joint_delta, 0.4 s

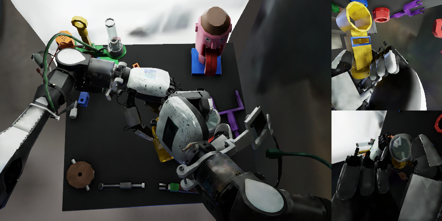R joints 16 -59 19 -48 -60 -60, 369 -89 263, 23 -21 -95, -65 -76 1, 47, tips 41 102 63, 44 29 70, 24 70 -1, 38 69 -17, 50 68 -32. L joints 20 -93 118 84 -79 -46, 389 -8 141, -87 -29 -39, 28 -96 8, 40, tips 22 -100 77, 22 -32 79, 20 -72 15, 37 -71 4, 53 -69 -8. Camera 150 -3 854, 37 -2 -93, -3 -100 0

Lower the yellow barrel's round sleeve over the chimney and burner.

R500500500500500500453t500500500i500500500 L524437581456450481460t500500500i500500500
